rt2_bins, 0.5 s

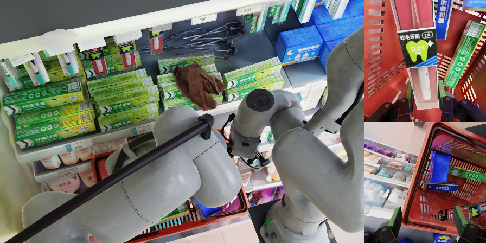R 274 -213 -76, 2 11 -99, -35 93 9, 84. L 307 58 -203, 31 13 -94, -88 -32 -34, 40. Camera -268 113 1250, 47 -14 -87, -28 -96 0

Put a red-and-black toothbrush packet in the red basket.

0 128 128 128 128 128 128 11 136 141 80 143 154 96 255
